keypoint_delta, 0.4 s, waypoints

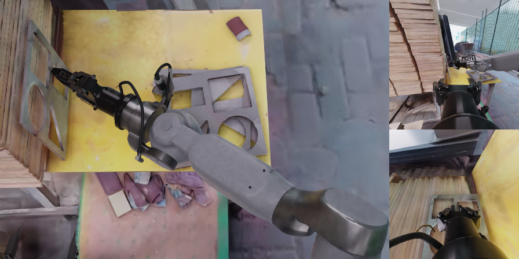R -282 949 478, -85 12 51, 13 99 -2, 14. L -247 895 153, 9 28 95, 99 2 -10, 88. Camera 1069, 0 94 35, 100 0 0

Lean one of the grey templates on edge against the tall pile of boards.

R491505500502514499498486500
